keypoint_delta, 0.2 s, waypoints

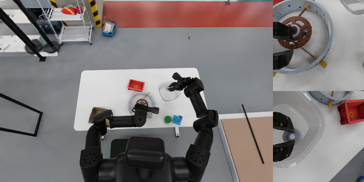R 320 1158 549, -44 87 24, 48 0 88, 23. L 61 1167 345, 4 97 25, -15 25 -96, 24. Camera 1227, 1 91 41, 100 -2 0

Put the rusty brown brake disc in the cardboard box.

R499519498512500520490501479 L500509499500500502498502493
